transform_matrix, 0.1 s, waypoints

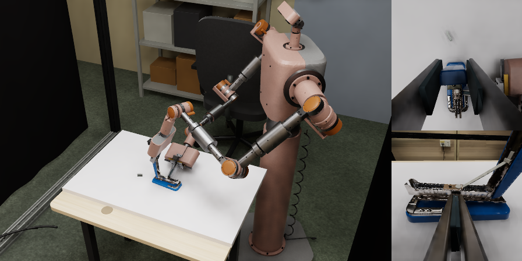R 543 128 26, 51 79 -34, 84 -54 1, 0. L 609 120 125, 29 -21 -93, -57 -82 0, 25. Camera 586 1622 1294, -9 -82 -56, -99 11 0
right matrix: 0.177 0.840 0.513 0.543 0.289 -0.542 0.789 0.128 0.941 0.008 -0.338 0.026; gripper: 0.000
left matrix: 0.766 -0.573 0.291 0.609 -0.535 -0.819 -0.207 0.120 0.357 0.002 -0.934 0.125; gripper: 0.025

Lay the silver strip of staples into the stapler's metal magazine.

right matrix: 0.186 0.841 0.509 0.543 0.299 -0.541 0.786 0.126 0.936 0.006 -0.352 0.024
left matrix: 0.753 -0.573 0.324 0.588 -0.525 -0.819 -0.231 0.134 0.397 0.004 -0.918 0.125; gripper: 0.022
